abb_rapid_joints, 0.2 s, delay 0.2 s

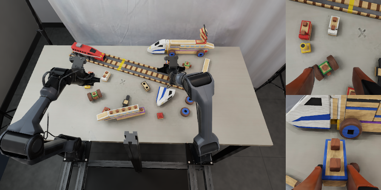R joints 11 126 -63 22 -28 -11, 523 -175 54, 86 7 -50, 8 -100 -1, 31. L joints -12 68 -53 -2 48 -2, 294 243 212, 53 -9 -84, -13 -99 3, 50. Camera -192 -49 903, 50 3 -86, 3 -100 -2
T_ROB_R: MoveAbsJ [10.6,126.1,-62.7,21.9,-27.7,-10.8], vmax, fine, tool0;
T_ROB_R: g_MoveTo 31.0;
T_ROB_L: MoveAbsJ [-11.7,68.4,-53.0,-1.7,47.8,-2.2], vmax, fine, tool0;
T_ROB_L: g_MoveTo 50.4;

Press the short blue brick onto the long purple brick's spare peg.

T_ROB_R: MoveAbsJ [19.6,124.6,-63.1,36.7,-34.5,-18.6], vmax, fine, tool0;
T_ROB_R: g_MoveTo 17.1;
T_ROB_L: MoveAbsJ [-17.0,77.1,-65.3,-0.1,49.8,-7.8], vmax, fine, tool0;
T_ROB_L: g_MoveTo 52.0;
